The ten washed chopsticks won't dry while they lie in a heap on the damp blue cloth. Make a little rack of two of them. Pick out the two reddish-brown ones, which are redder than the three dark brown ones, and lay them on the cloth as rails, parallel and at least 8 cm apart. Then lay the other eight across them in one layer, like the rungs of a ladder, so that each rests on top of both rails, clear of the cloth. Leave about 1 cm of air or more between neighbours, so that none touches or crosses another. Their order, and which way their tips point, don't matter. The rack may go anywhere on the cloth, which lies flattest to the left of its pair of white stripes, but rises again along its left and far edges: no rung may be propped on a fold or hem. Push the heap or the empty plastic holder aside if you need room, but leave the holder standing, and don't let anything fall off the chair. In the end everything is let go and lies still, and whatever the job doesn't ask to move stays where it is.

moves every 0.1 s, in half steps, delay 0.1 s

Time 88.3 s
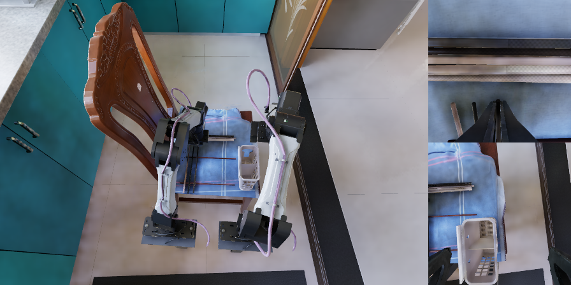C560 R545667357504588547600500491090 L479741388500600501600500493004

L502496499
hold
hold
hold
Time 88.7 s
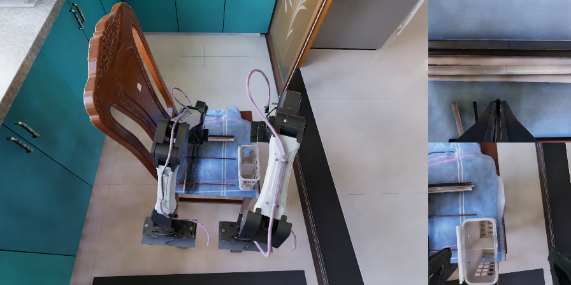C560 R545667357504588547600500491090 L479740388500600502600500493004

hold
L501500497497500499514
L502500499499500498511
L502500499499500498508
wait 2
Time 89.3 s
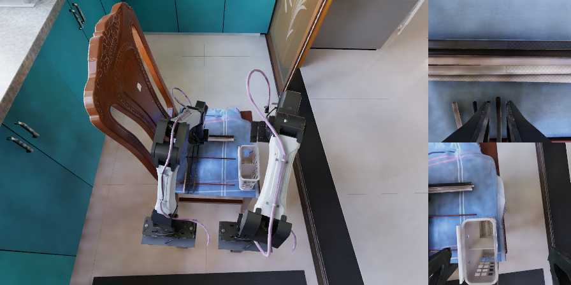C560 R545667357504588547600500491090 L479740388500600501600500493014

hold
L501496502
L501490502
L501480504
L501470504
L507452506500504500500
L509438507502506499500
L517432504502516499500
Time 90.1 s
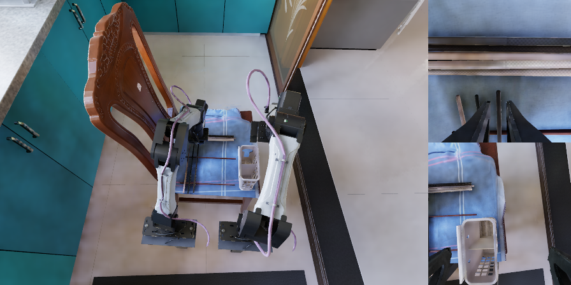C560 R545667357504588547600500491090 L479736388500600501600500493014

L523432500500526500500
L535452497498540501500
L550474496498552501500
L556490496498558501500
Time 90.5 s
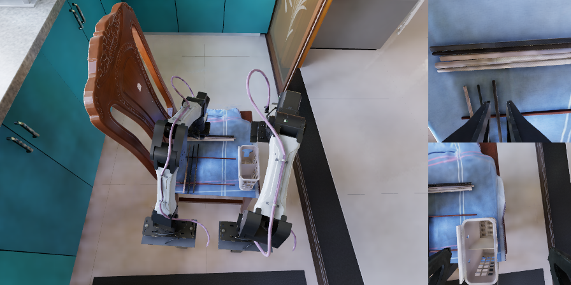C560 R545667357504588547600500491090 L483727390501600504598500480014

L558500500496562500500
L555506505496562500500
L556516507496562500500
L556526501493562503500
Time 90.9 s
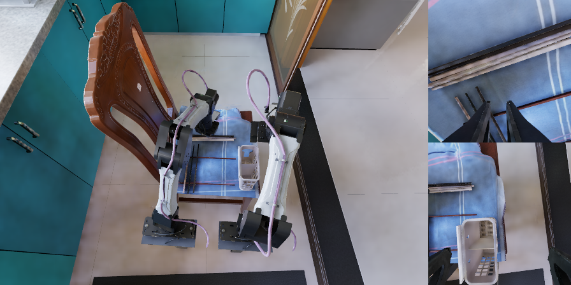C560 R545667357504588547600500491090 L492723392503600506589500454014

L557528498493562503500
L558524502494564502500
L556524502494564502500
L556522502494564502500
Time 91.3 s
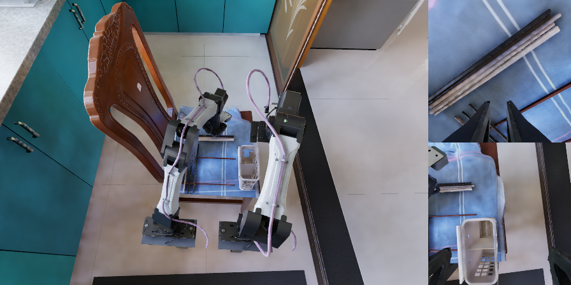C560 R545667357504588547600500491090 L500724393503600505572501430014

L556524502492562501500
L557526498492562501500
L557526498492562501500
L555528494493564503500
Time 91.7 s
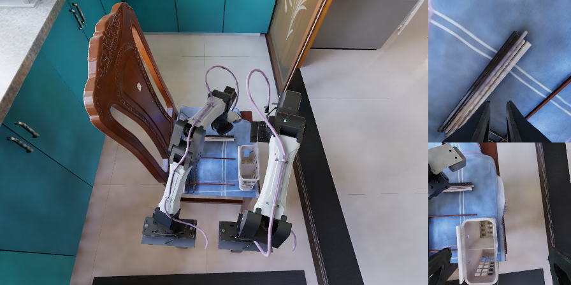C560 R545667357504588547600500491090 L509723395505600505549502413014

L558528495493564503500
L557528494493564503500
L555528494491564504500
L550536490491560504500
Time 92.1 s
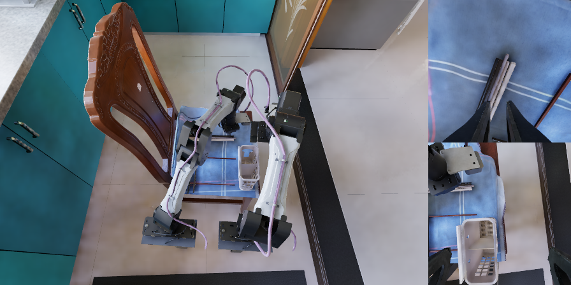C560 R545667357504588547600500491090 L518723397506600505522504403014

L544542488489556504500
L530556482489542504500
L522560483489532504500
L513560484489522504500
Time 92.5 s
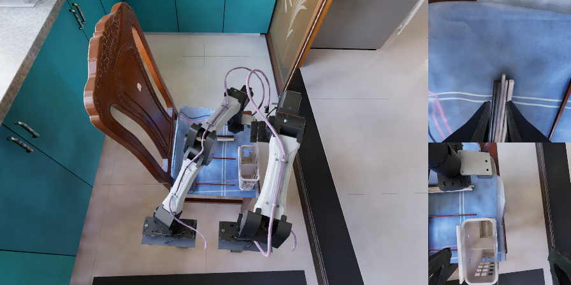C560 R545667357504588547600500491090 L523725397506600504501504400014

L511554489490516502500
L509556490490512502500
L512554491492508501500
L512554491494506500500
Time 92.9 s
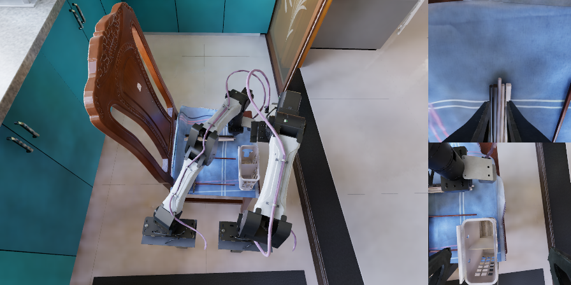C560 R545667357504588547600500491090 L523728397505600503497503400014

L509554490494506500500
L510552492494506500500
L513544495495506498500
L514536497497506497500
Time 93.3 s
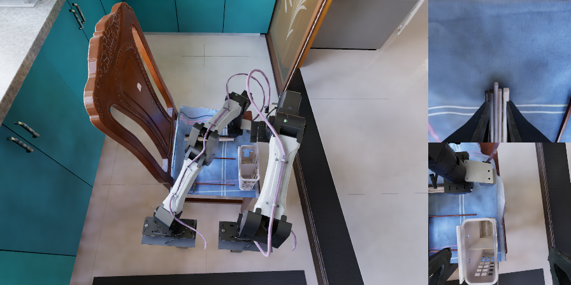C560 R545667357504588547600500491090 L523731396504600502497502400014

L512536493495506498500
L512534493496506500500
L512528493495504498500
L512528493495504498500
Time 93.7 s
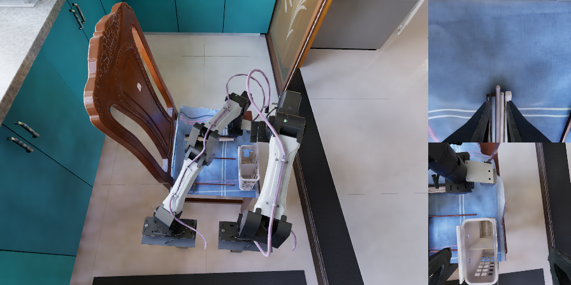C560 R545667357504588547600500491090 L523733396504600502496502400014

L510528492496504500500
L508528493494504500500
L505526492494504502500
L502518495
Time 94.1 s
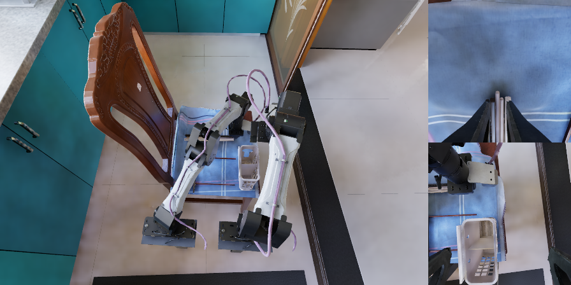C560 R545667357504588547600500491090 L524736395505600500495500400014

hold
L501490504
L501488504
L501490502
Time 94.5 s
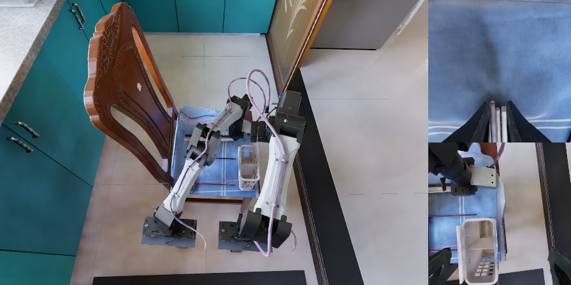C560 R545667357504588547600500491090 L524737395504600499494499400014

L501492502
L498494501
L497496499
L497498497
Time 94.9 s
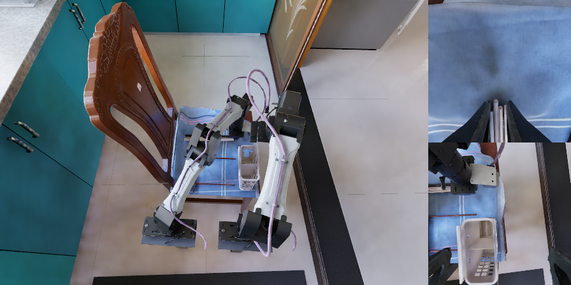C560 R545667357504588547600500491090 L525736396505600500494500400014

L497498497
hold
hold
hold
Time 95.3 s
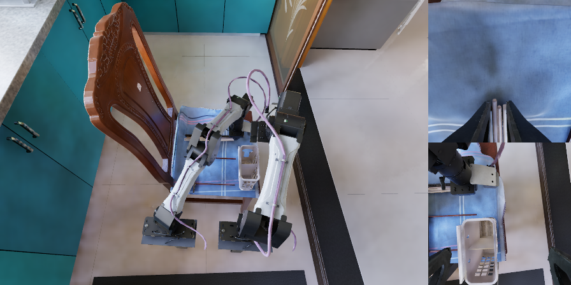C560 R545667357504588547600500491090 L525736395505600499494499400014

L500504500
L501508502
L501512502
L501516502
L498518501
L498520501
L496514501
L496506506
L496502508
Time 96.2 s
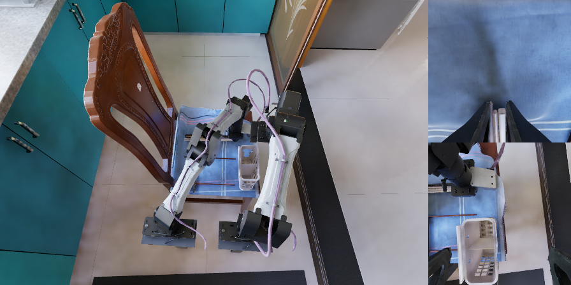C560 R545667357504588547600500491090 L524739394503600497494498400014

L499496509
L500496506
L502496506
L502496506
L502496506
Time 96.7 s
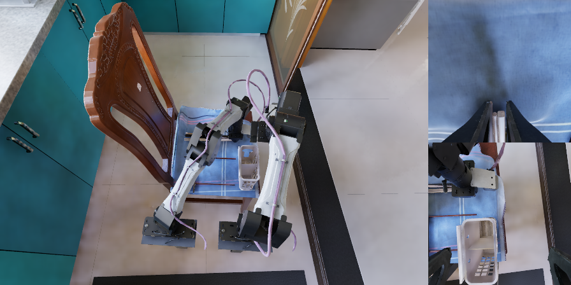C560 R545667357504588547600500491090 L524739394504600498494498400014

L502494506
L502496506
L502496506
L502496506
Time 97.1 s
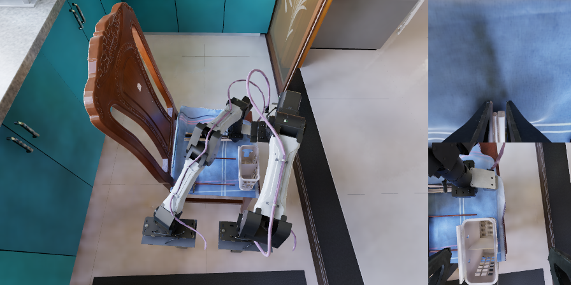C560 R545667357504588547600500491090 L524739394504600498494498400014

L501496504
L501496504
L501496504
L501496504
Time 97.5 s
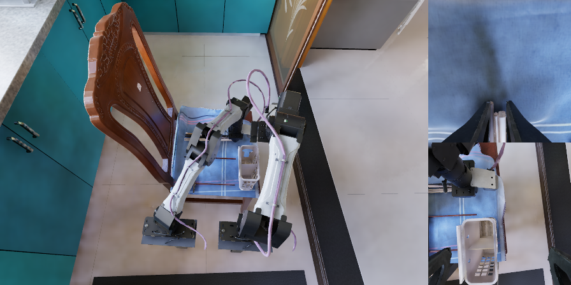C560 R545667357504588547600500491090 L524739394504600498494499400014

L501496502
L501496502
L501496502
L501496502
L501496502
L501496502
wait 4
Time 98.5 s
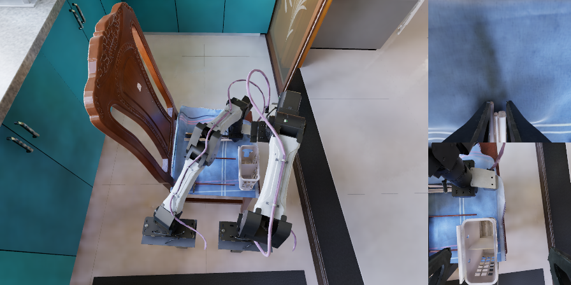C560 R545667357504588547600500491090 L524739394504600499494499400014

hold
hold
hold
hold
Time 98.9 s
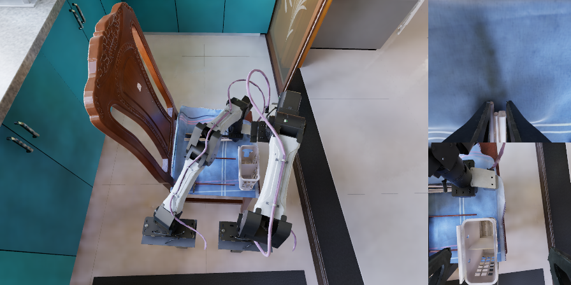C560 R545667357504588547600500491090 L524739395504600499494499400014

hold
hold
hold
hold
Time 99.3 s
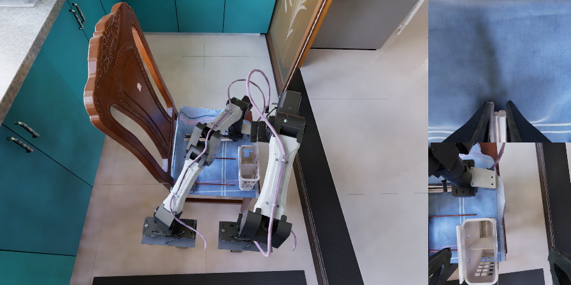C560 R545667357504588547600500491090 L524739395505600499494499400014

hold
L500498500
L501496502
L499492503
L498492501
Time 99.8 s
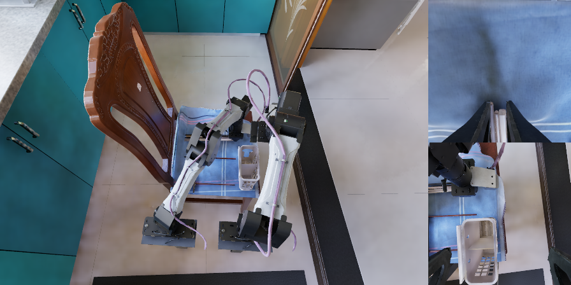C560 R545667357504588547600500491090 L525737396506600501494501400014

L495500498
L490506497494500502500
L488510496493500503500
L486518492491500505500
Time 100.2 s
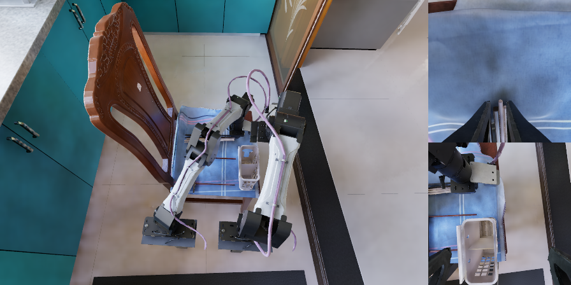C560 R545667357504588547600500491090 L526735398507600503493504400014

L485522489491500505500
L486528486489500506500
L486530484489500506500
L486530484489500506500
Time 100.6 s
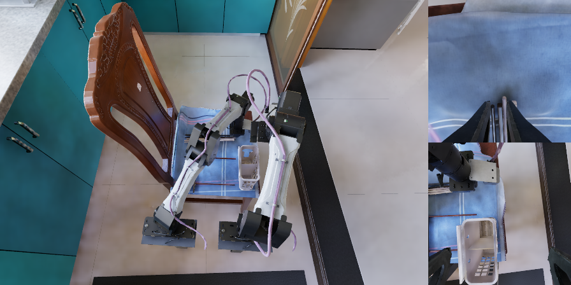C560 R545667357504588547600500491090 L526734398507600504494504400014

L486530486489500506500
L487530488491500505500
L491528488491500505500
L495524491493500503500
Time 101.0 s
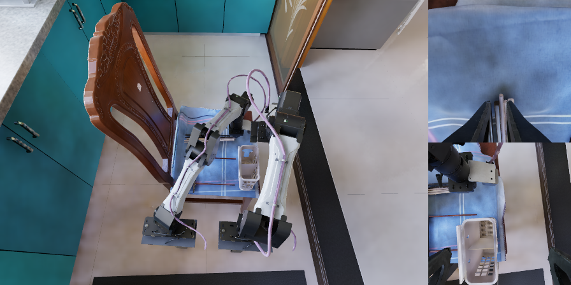C560 R545667357504588547600500491090 L524735397506600501494501400014

L498516494
hold
L503494503
L503496501
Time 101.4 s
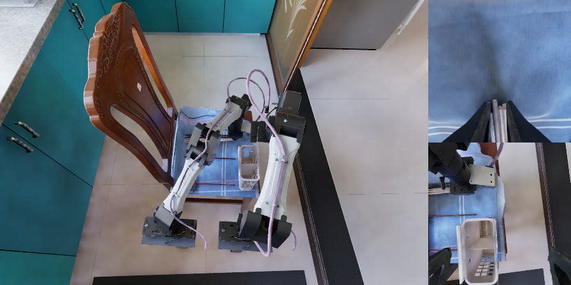C560 R545667357504588547600500491090 L524738396505600498494499400014

L503494503
L503496501
L503496501
L503496501
L503496501
L503496501
L503496501
L501496502
L501496502
L503496501
L501496502
L503496503
L507498506502496499500
L505500507
L505504507502494499500
L503508503500494500500
L503510503500494500500
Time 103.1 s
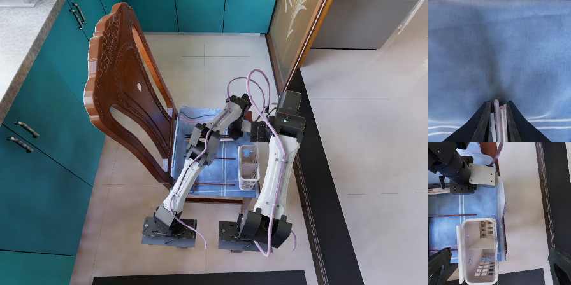C560 R545667357504588547600500491090 L524737396505600499494499400014

L501510502
L499510503
L498510501
L497510499
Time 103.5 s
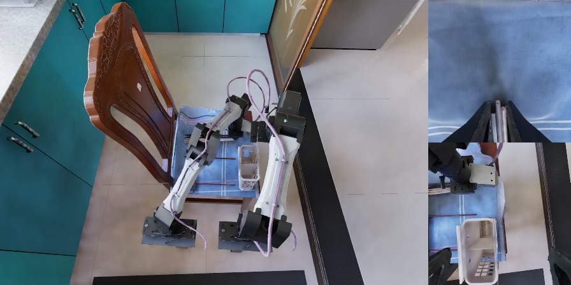C560 R545667357504588547600500491090 L524738397506600499494500400014

L497510499
L497508499
L498506501
L498504501
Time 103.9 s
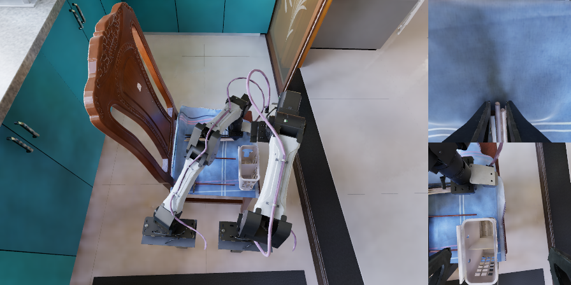C560 R545667357504588547600500491090 L524738396505600499495499400014

L498504501
L498504501
L498504501
L498504501
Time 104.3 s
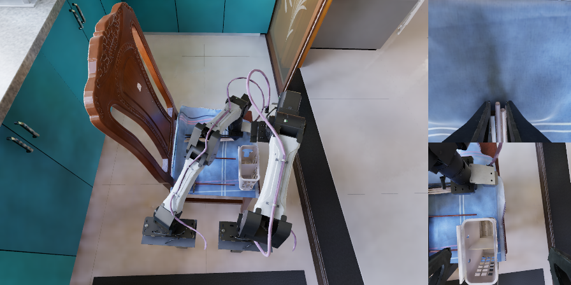C560 R545667357504588547600500491090 L524738397506600499496499400014

hold
hold
hold
hold
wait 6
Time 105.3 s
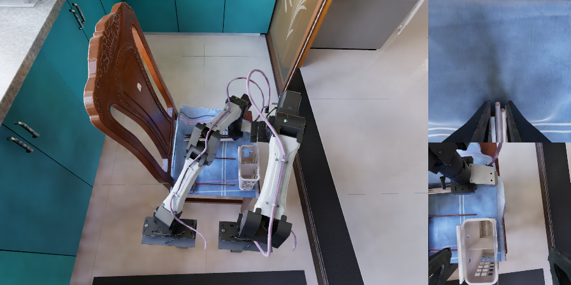C560 R545667357504588547600500491090 L524739397505600499496499400014

hold
hold
hold
hold
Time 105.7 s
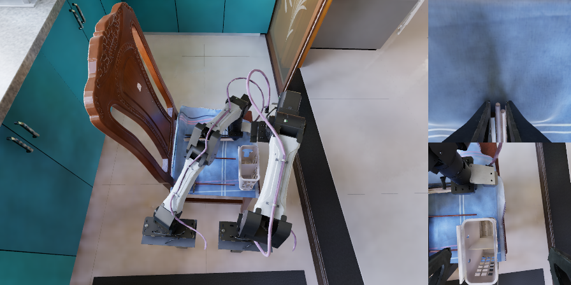C560 R545667357504588547600500491090 L524739397505600499496499400014

hold
L500500500
L499502498
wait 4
L499504498
L499506498
L499506498
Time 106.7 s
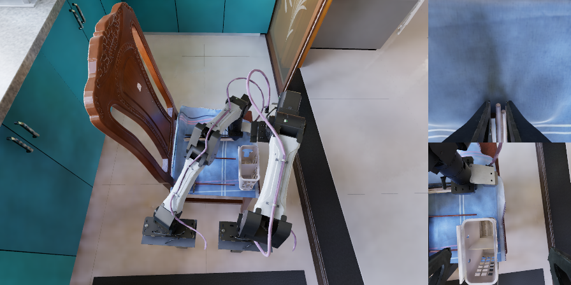C560 R545667357504588547600500491090 L524739397505600499496499400014

L499504498
L499504498
L499504498
L499504498
L499504498
L499504498
L499504498
L500498500
L503490501
L503470501
L501452502
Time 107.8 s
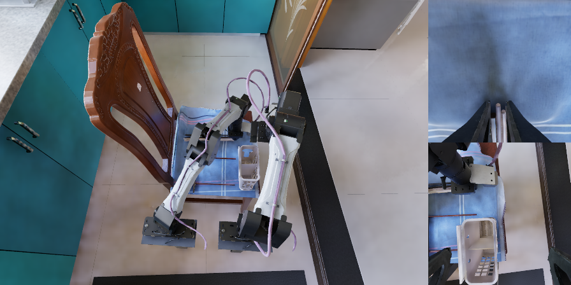C560 R545667357504588547600500491090 L524738397506600499496499400014

L499432496
L494422489
L490436485
L489454483497500503500
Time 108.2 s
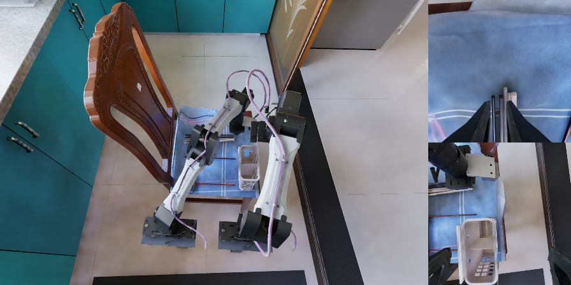C560 R545667357504588547600500491090 L525727399508600503496503400014

L489480481493500505500
L489492483493500505500
L495484491
L498488494
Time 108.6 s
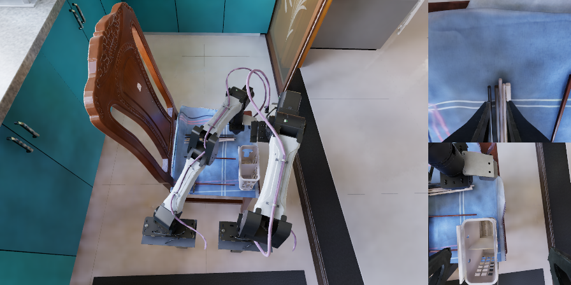C560 R545667357504588547600500491090 L524726397506600500496500400014

L499488496
L499488498
L499488498
L500490500
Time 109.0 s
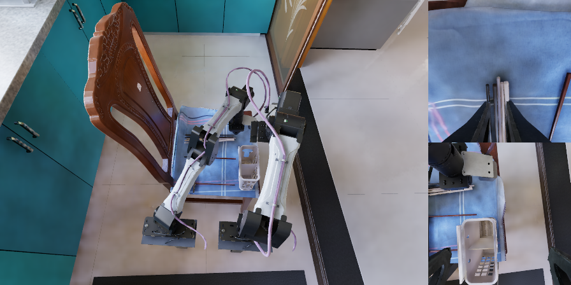C560 R545667357504588547600500491090 L524724397506600500496500400014

hold
hold
hold
hold
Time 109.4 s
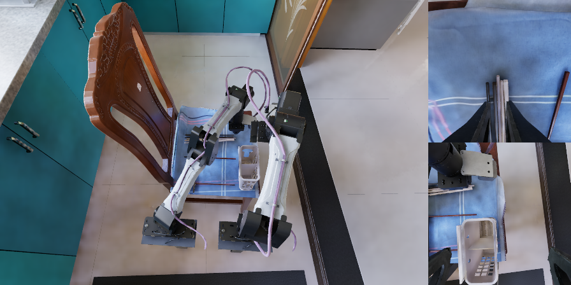C560 R545667357504588547600500491090 L524724396506600500496500400014

hold
L480500503501500502500
L457500505501500504500
L430496511502502506500
L419470524510504503500
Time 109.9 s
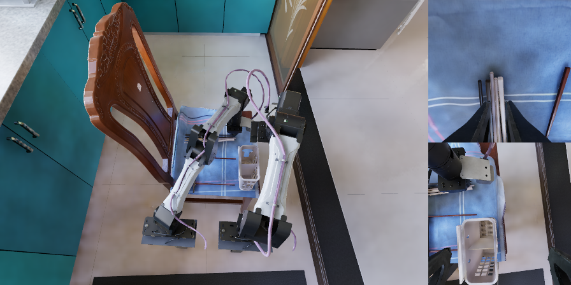C560 R545667357504588547600500491090 L517730394500600493498493400014

L422452536517506500500
L422450531517508500500
L422460527514508503500
L422470521510508505500
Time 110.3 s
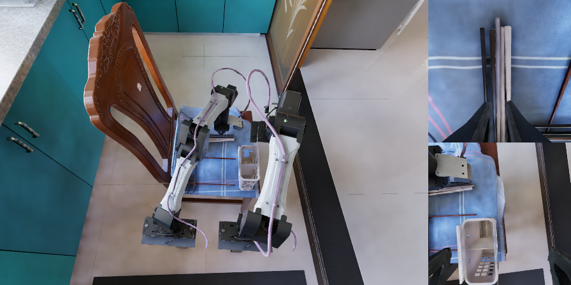C560 R545667357504588547600500491090 L503727398498600496498496400014

L419472522510508505500
L415472519510510505500
L415468519510510505500
L416464521511510507500
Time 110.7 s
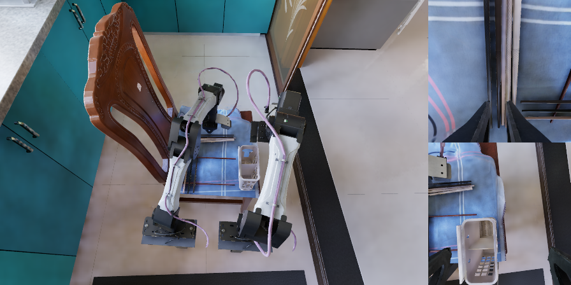C560 R545667357504588547600500491090 L489727400494600495498495400014

L418466520511510507500
L418468516509510507500
L421470512508510505500
L430470513508510505500
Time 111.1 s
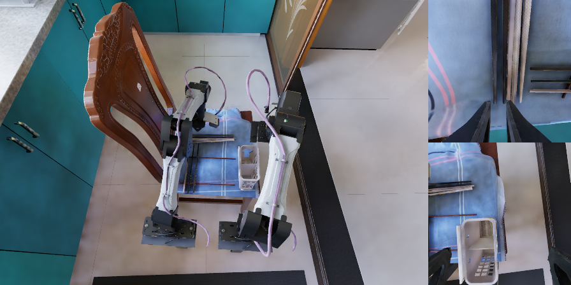C560 R545667357504588547600500491090 L475726402490599496497496400014

L442468511508510505500
L460470508508508504500
L472478506508508504500
L481486505507506502500
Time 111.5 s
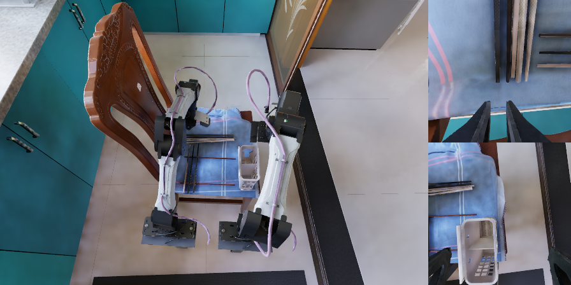C560 R545667357504588547600500491090 L467725404488599497495496400014

L484490504509506501500
L487490505509504501500
L489486506509504501500
L495484510510504498500
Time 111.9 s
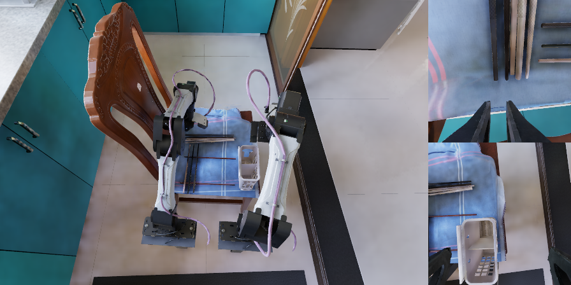C560 R545667357504588547600500491090 L464728403486599496494495400014

L496488508508504499500
L500494504508504499500
L499490503508502499500
L499486503506502500500
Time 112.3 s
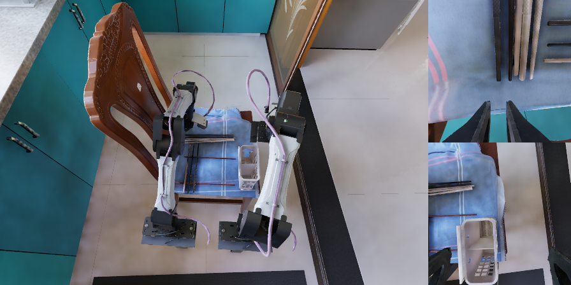C560 R545667357504588547600500491090 L464730404486599497494496400014

L500478506508502499500
L500476506508502499500
L500476506508502499500
L500476506508502499500
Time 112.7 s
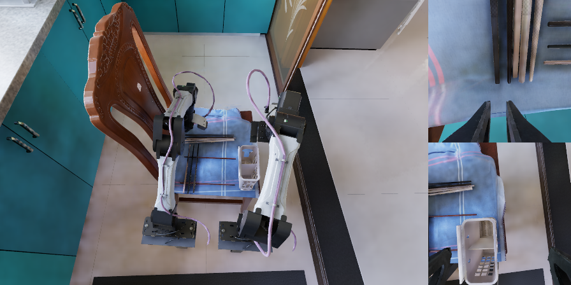C560 R545667357504588547600500491090 L464730404486599497494496400014

L500476504506502500500
L501482502
L500492500
hold
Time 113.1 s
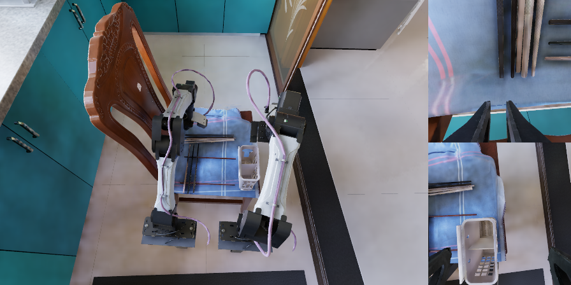C560 R545667357504588547600500491090 L464727405487599501493500400014

L499504498
L499506498
L501504497
L501504497
L499504498
L499504498
L501504497
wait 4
L506516500500500494506
L515530501500500489506
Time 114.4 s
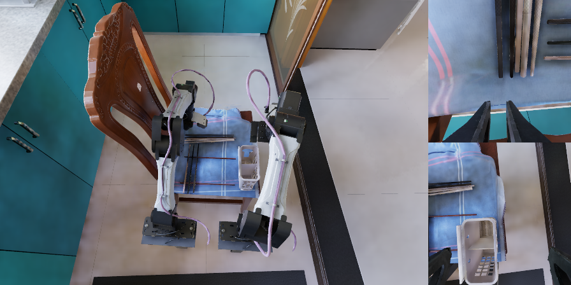C560 R545667357504588547600500491090 L464727404487599500493499400016

L522544500499500485500
L530546506502500482500
L529540508502500482500
L524542508502498482500
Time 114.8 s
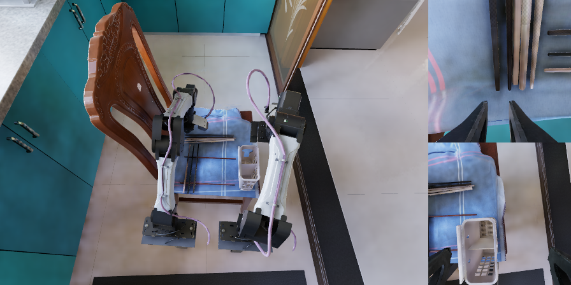C560 R545667357504588547600500491090 L466733403492600499493499400019

L520540508500498483500
L517542504499498485500
L512534504498500488500
L510536503496500491500
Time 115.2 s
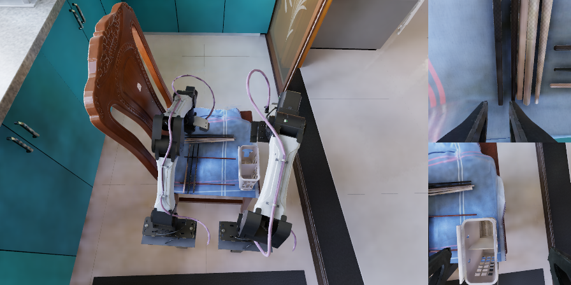C560 R545667357504588547600500491090 L468736404497600501493501400019

L506538500495500493500
L506544498496500495500
L505540496494500496500
L503540497494500496500
